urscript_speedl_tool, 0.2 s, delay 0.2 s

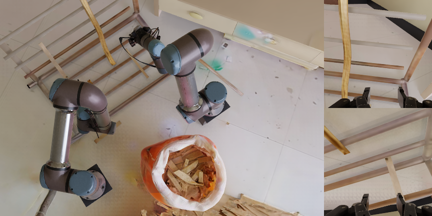R -531 1984 687, -37 54 76, -93 -19 -33, 50. L -152 1772 908, -43 67 61, 76 -10 64, 50. Camera 2172, 0 97 26, 100 0 0

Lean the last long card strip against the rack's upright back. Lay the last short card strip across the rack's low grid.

speedl(in_tool([0.121, -0.150, -0.081, 0.45, 0.49, 0.57]), a=5) # right
rq_move(110) # right
speedl(in_tool([-0.196, 0.186, -0.097, 0.01, -0.50, -0.02]), a=5) # left
rq_move(109) # left
